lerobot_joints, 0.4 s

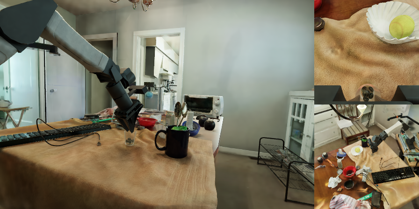R joints 18 128 103 -29 8 10, 514 149 71, 59 5 -80, 9 -100 1, 27. Camera 177 -388 235, 67 74 -9, 74 -67 5
{"j1.pos": 17.9, "j2.pos": 127.8, "j3.pos": 102.6, "j4.pos": -29.1, "j5.pos": 8.1, "j6.pos": 10.0, "grip.pos": 37}

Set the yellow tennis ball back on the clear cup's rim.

{"j1.pos": 18.0, "j2.pos": 121.6, "j3.pos": 102.3, "j4.pos": -26.3, "j5.pos": 13.5, "j6.pos": 8.9, "grip.pos": 38}
